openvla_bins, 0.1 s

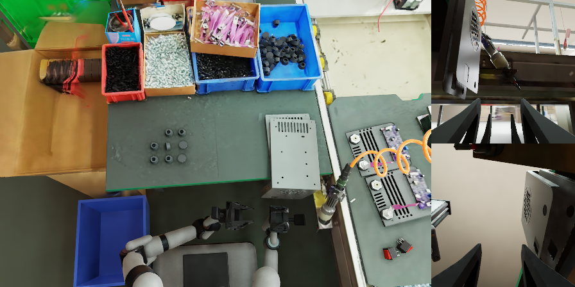R 250 269 1109, 6 -32 -94, 3 -94 33, 39. L 126 257 1089, 75 -18 -64, -4 95 -32, 40. Base. Camera 907, 5 -32 -94

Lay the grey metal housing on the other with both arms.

done
